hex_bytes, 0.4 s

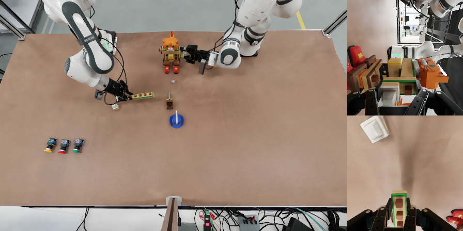R -278 841 422, 52 85 0, -1 1 100, 31. L 27 787 692, -97 0 25, -1 -100 -1, 63. Camera 928, -2 94 33, 100 2 0

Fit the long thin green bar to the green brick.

723A2C7D581C58980CFF3800800800800800800BD4
